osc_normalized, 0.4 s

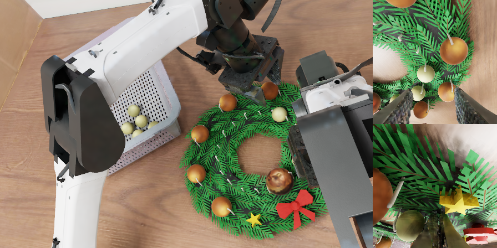R 264 -78 31, -5 39 -92, -92 -37 -10, 0. L 400 -9 92, -4 -17 -98, 91 -41 3, 44. Camera -2 -201 699, 43 44 -79, 21 -90 -39

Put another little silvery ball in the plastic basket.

[0.000, 0.000, 0.000, 0.000, 0.000, 0.000, 1.00, -0.005, -0.015, -0.095, 0.008, -0.004, 0.002, 0.04]
